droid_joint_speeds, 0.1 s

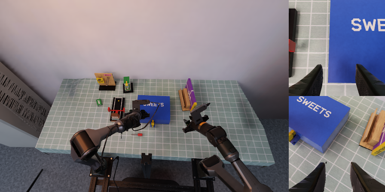R joints 24 46 -36 1 41 -7, 213 -192 223, 60 30 -74, 51 -86 6, 29. L joints -49 90 -52 38 38 -77, 291 87 133, 55 -3 -84, -2 -100 2, 39. Camera -126 20 1053, 50 3 -86, 2 -100 -2

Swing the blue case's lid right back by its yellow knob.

[0.00, 0.00, 0.00, 0.00, 0.00, 0.00, 0.69, -0.47, 0.15, -0.20, -0.08, 0.29, -0.31, 0.61]
